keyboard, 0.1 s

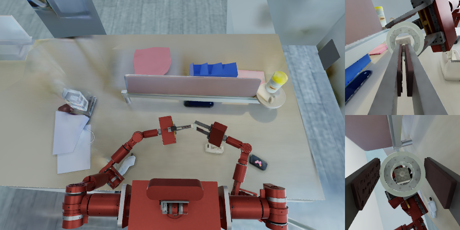R 137 1066 411, -86 14 49, 1 97 -26, 49. L 91 1071 405, 98 2 19, 18 21 -96, 3. Camera 1213, -1 91 41, 100 1 0

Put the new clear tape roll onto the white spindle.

R> x7 L> x3
